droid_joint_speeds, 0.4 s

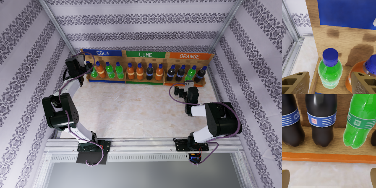R joints 2 90 21 47 5 0, 386 -304 78, 93 -5 -38, -4 -100 4, 96. L joints 15 98 67 4 8 3, 505 395 192, 89 7 -45, 8 -100 0, 49. Camera -104 1 848, 49 1 -87, 0 -100 -1

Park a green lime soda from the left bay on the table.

[0.34, -0.10, 0.10, -0.15, 0.38, 0.14, 0.39, -0.03, 0.35, 0.28, 0.08, -0.03, -0.01, 0.50]
